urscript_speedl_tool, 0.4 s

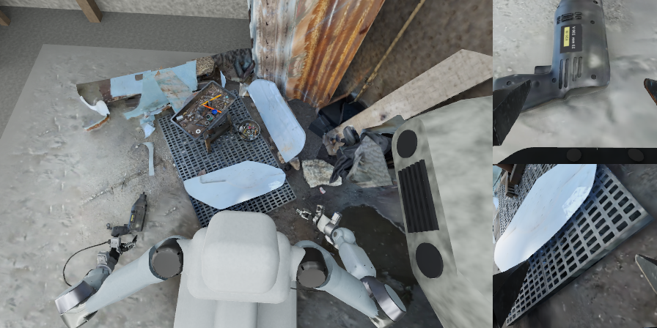R 319 1368 237, -58 57 59, 72 70 3, 101. L -641 1417 92, 5 70 72, 100 0 -7, 100. Camera 1501, 1 94 34, 100 -2 0

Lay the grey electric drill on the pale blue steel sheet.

speedl(in_tool([0.000, 0.000, 0.000, 0.00, 0.00, 0.00]), a=5) # right
rq_move(0) # right
speedl(in_tool([0.001, -0.008, 0.177, -0.02, -0.01, 0.02]), a=5) # left
rq_move(0) # left
